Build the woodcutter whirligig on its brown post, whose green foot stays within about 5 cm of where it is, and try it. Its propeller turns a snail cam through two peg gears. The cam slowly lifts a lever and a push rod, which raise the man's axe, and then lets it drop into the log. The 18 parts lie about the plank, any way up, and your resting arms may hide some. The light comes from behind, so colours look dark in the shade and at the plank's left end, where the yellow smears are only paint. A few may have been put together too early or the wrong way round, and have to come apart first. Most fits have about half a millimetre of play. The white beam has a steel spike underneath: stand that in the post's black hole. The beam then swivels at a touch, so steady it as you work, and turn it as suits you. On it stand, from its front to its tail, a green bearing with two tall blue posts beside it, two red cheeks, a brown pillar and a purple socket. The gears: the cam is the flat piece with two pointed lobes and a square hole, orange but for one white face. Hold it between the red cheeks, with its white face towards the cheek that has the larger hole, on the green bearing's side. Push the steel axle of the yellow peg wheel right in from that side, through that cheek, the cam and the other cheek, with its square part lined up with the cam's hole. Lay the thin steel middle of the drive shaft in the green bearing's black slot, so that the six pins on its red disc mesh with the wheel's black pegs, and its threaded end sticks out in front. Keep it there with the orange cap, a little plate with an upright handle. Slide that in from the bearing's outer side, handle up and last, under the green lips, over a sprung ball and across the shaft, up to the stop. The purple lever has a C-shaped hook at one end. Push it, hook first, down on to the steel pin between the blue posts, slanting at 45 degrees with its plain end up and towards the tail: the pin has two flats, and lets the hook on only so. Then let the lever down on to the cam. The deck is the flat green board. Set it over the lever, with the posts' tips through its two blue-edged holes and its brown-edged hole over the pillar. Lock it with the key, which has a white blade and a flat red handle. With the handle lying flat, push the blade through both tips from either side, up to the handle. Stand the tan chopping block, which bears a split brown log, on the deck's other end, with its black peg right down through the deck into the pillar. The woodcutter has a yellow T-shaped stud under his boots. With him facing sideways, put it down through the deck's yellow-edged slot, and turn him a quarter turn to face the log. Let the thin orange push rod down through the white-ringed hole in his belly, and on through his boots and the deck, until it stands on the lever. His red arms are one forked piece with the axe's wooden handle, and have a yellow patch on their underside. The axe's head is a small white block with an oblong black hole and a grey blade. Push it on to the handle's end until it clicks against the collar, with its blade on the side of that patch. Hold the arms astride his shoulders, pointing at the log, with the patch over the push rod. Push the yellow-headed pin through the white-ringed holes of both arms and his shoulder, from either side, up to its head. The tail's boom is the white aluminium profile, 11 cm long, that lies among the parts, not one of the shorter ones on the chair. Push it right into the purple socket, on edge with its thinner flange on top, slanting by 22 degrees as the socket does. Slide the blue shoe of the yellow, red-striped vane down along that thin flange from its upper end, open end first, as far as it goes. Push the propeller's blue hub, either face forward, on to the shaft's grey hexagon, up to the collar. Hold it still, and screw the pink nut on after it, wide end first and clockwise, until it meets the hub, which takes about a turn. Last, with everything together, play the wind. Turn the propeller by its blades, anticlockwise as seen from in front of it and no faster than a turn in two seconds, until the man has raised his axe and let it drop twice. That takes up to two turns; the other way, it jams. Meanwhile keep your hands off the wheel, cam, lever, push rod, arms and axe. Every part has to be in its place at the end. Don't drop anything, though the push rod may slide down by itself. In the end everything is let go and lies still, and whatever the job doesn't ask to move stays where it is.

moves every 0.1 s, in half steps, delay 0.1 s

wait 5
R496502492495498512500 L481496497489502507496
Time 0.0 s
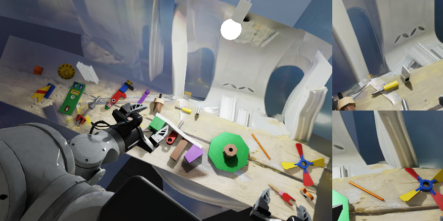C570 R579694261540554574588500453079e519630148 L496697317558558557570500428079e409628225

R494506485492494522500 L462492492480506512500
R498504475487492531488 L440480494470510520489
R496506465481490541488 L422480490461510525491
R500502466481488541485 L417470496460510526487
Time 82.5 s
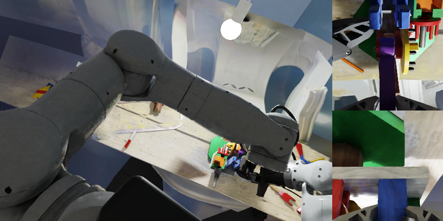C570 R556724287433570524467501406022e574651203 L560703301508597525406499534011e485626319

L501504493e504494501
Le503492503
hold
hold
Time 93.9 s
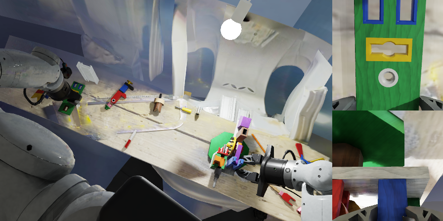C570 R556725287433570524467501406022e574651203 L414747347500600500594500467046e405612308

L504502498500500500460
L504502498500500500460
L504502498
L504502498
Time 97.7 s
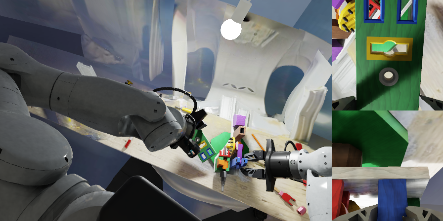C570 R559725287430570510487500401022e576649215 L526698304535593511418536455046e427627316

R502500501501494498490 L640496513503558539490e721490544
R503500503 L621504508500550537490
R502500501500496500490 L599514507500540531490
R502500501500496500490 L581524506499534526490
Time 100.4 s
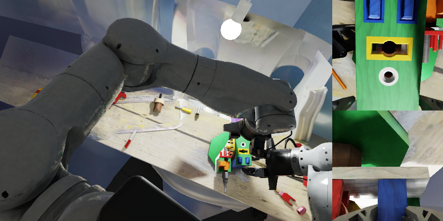C570 R560725287429570506493501400022e577648218 L559709304500600499400500504046e486620322

L500512500
L500514500
L500508500
L500500500
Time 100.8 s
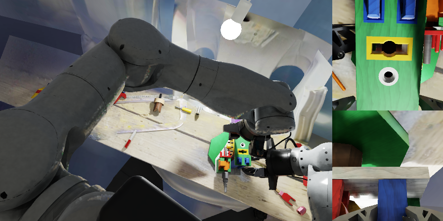C570 R560725287429570506493501400022e577648219 L560711304500600500400500504046e487620321

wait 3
L500504500
L498506499
L498506499
L498504499
L498504499
L498504499
L498504499
L498504499
L498504499
L498504499
R499500502500500500516 L498504499500500500516
R499500502500500500516 L498504499500500500516
R499500502500500500513 L498504499500500500514
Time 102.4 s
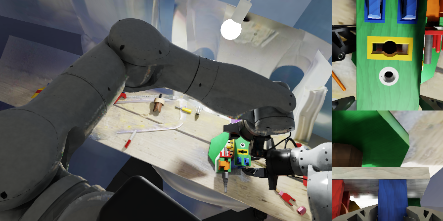C570 R560725287429570506493501400029e577648219 L560711304500600500400500504052e487620321

hold
hold
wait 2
R511490499 L499484502
R520480498 L499468502
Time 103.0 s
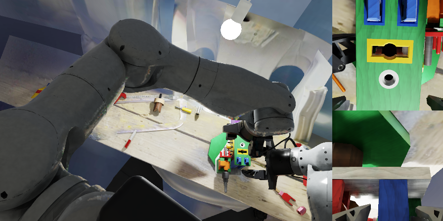C570 R560724287429570506493501400036e577647218 L559711304500600500400500504060e486620322

R537466497501500498500 L493448502501492493500
R546456495505500497500 L482438503500484487500
R556464474523492488506 L455470504502468476489e408490538
R553472458539484481506 L438504503504456464489e373516527
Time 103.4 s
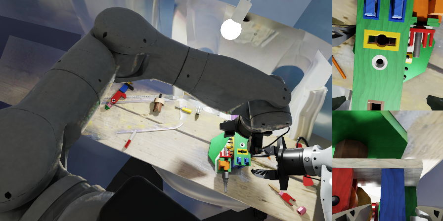C570 R567718287430571508494506400037e582645214 L557703306507600502400507494058e478618325

R546482445545482478508 L416526497504452464486
R540486443546484476505 L417528490501452464491
R535488440545484478507 L418526492501450464491
R532488440545482478505e504466396 L414526493500448466495
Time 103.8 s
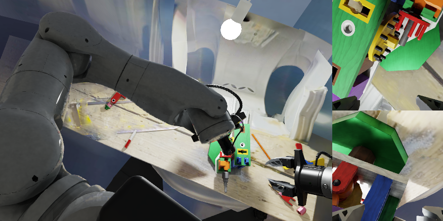C570 R577713278441576526509538408047e585641194 L542706308532594514415535460042e451624326

R506496450542482475507e490472403 L410528492496448468492
R479506454537480471505 L409532494493446471494
R447512463537480468500 L406534497489442475491e380530397
R435514469535482467500 L402536496485442477494e391516393
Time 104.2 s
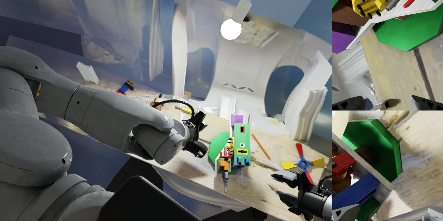C570 R578713271453577543532560427054e582637175 L526711309546584529447552433033e424631312

R425514471534482466500e473462423 L399536499480440480494
R428514471534482466500e493446431 L397536502476440482500
R424518463530478465500 L402534504476442482500
R422518466530482465500 L402536501476442485500
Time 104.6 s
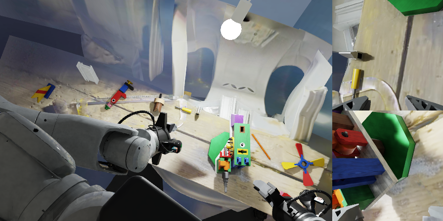C570 R567715268469575559558564450054e575632161 L507718310545582536489545411027e407632294

R423518467528482463500 L407542490479442482500
R422518466528482463500 L411546478482444477500
R425518471525484461500 L412552465484444476500
R427520475523486460500 L415552465486444473500
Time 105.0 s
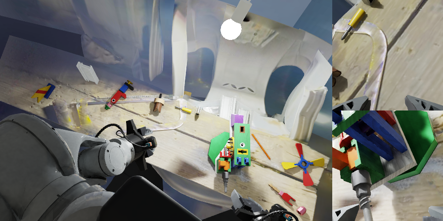C570 R555718263483567572581551472054e570628154 L490725307543580542533530410027e398627283

R444520495520488457500 L416552463488444471500
R460528508517490454500 L415554465489444473500
R480530533519490453500 L415552465490444471500e497508417
R494532547519492453500 L415552465490444471500e503510416
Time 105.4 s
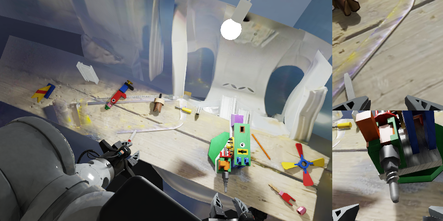C570 R546723264498558581596523487054e561633153 L475734301542574553570511430027e395627270

R502524544514494462500 L429542472491456479500
R500520531509496474500 L450530482495468488500
R501510517505498488500e480518512 L477512496498484493500
R500504506e487506503 L491506498
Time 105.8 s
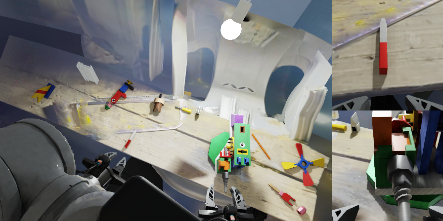C570 R546727271507550586600500492054e555641158 L464741296536571561588497452027e396629259

R506500500 L497500503
R503502497
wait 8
R503496521 L512504520
R506494539 L519506537500500503500
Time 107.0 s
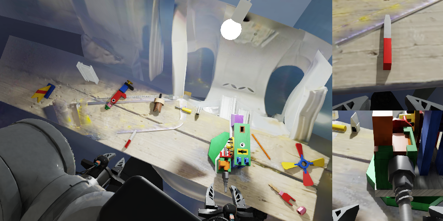C570 R546728272507550586600499492054e554642158 L463742296536571561588496453027e396629258

R508490540503498500500 L519502539
R506492536 L517502530
R506498531 L516506524
R502500528 L515506523
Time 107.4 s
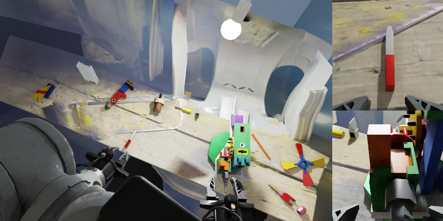C570 R547727278506550586600499493054e554644161 L466743302535571561588497453027e398631260

R500500521499498502500 L511506517
R499502517 L509508511
R501502517 L508508509
R500504516 L506510508
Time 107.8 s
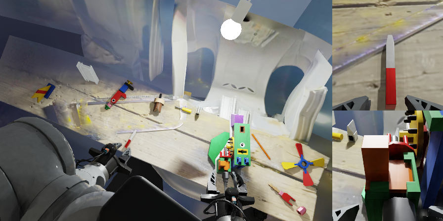C570 R547727282506551586600500494054e554646164 L468745306535571561588497453027e399633261

R500506513 L508510509
R498506514 L508510506
R498502509 L506506502
R498500506 L504502498
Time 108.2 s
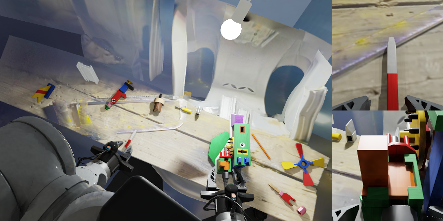C570 R548729284506551586600500494054e553648166 L468746307535571561588498453027e400635261

R499498502501500498460 L504500498500500500473
R499498502501500498460 L504500498500500500473
R497498503502500501460 L504500498500500500486
R497498503502500501466 L504500498500500500493
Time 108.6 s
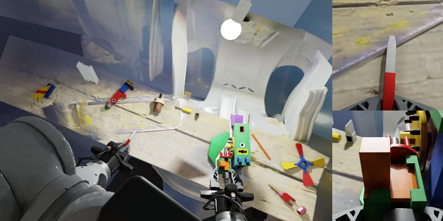C570 R548729284506551586600499494036e553648166 L468746307535571561588498453008e400635261

R499500502500500500466 L504500498500500500493
R499500502500500500465 L504500498500502500493
hold
hold
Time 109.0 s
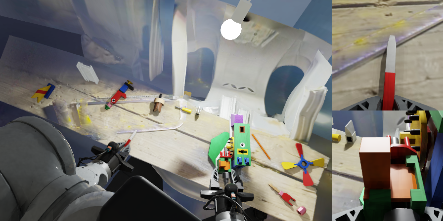C570 R548729284506550586600499494036e554648166 L469746307535571561588498453008e400634261

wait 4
R500498500500496500490 L500484500
R503498500500494500490 L500468500
R507500498500490500490 L511440496495500493493
R507500498500488500490 L522422492489502485493
R508498496500486500490 L551412483477510468493
